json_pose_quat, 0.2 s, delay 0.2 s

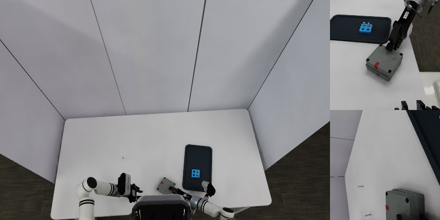R 252 -59 40, 47 71 -52, -27 -44 -86, 34. L 230 118 84, 2 -61 -79, -100 -4 0, 21. Camera -9 -13 1401, 49 -1 -87, -3 -100 0
{"right": {"position": [0.252, -0.059, 0.040], "rotation": [0.469, -0.836, 0.245, -0.145], "gripper": 0.034}, "left": {"position": [0.230, 0.118, 0.084], "rotation": [0.226, 0.681, -0.656, 0.234], "gripper": 0.021}}

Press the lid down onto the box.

{"right": {"position": [0.247, -0.065, 0.045], "rotation": [0.474, -0.833, 0.245, -0.144], "gripper": 0.035}, "left": {"position": [0.230, 0.117, 0.084], "rotation": [0.226, 0.682, -0.656, 0.233]}}
